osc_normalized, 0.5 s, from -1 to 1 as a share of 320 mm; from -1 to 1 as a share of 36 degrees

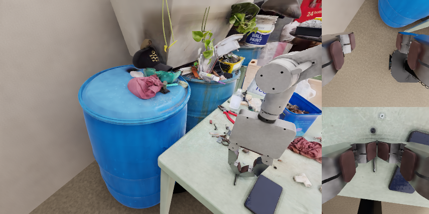R 422 -319 7, 1 -1 -100, -56 -83 0, 13. L 267 511 272, 30 -2 -96, 0 -100 2, 102. Base. Camera 56 -1 578, 83 0 -56, 0 -100 0

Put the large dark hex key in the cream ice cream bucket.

[0.002, 0.042, 0.001, -0.005, -0.002, -0.038, 0.75, 0.000, 0.000, 0.000, 0.000, 0.000, 0.000, -1.00, 0.000, 0.000, 0.000]
